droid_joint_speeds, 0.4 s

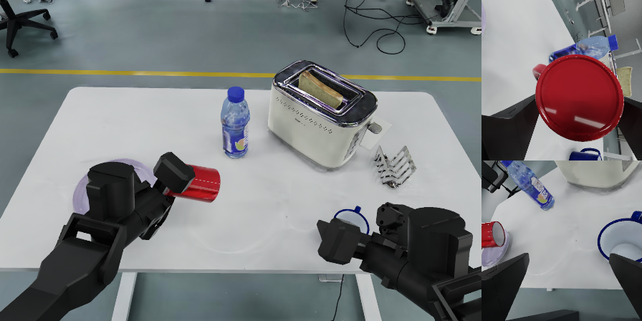R joints 16 31 28 -32 -9 33, 217 -158 166, 73 38 -57, 4 -85 -52, 85. L joints -14 57 27 4 11 -63, 315 138 168, 81 -39 -43, 20 -51 84, 64. Camera -25 28 669, 62 -1 -78, 0 -100 2

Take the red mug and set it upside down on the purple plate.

[-0.30, 0.05, -0.03, -0.29, 0.28, -1.22, 0.00, 0.51, 0.33, 0.35, -0.46, -0.26, 1.32, 0.33]
